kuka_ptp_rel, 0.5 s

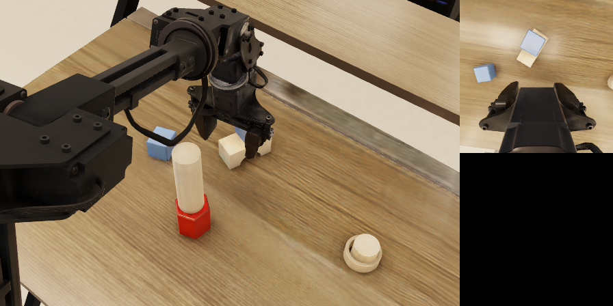R joints 12 18 3 2 64 1, 363 83 96, 6 1 -100, 16 -99 0, 49. Camera 33 -175 585, 49 39 -78, 62 -79 0

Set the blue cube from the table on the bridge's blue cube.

PTP_REL {A1 10.74, A2 6.53, A3 -7.12, A4 0.68, A5 1.32, A6 9.15}
GRIP(50.2)
